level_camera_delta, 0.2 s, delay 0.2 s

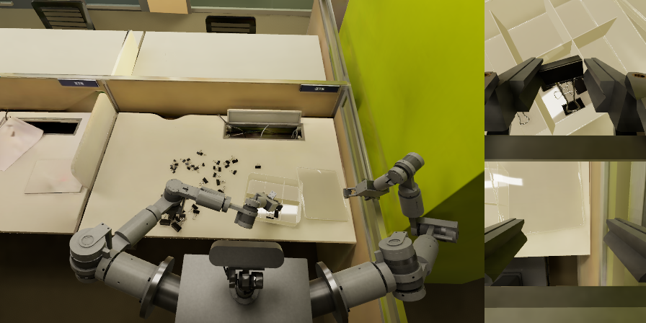R 506 1165 562, -2 97 24, 100 4 -7, 74. L 164 1313 608, 34 85 41, 78 -1 -63, 41. Camera 1437, 1 84 54, 100 -1 0

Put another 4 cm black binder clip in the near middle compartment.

R500500500500500500500 L501539518501505500496
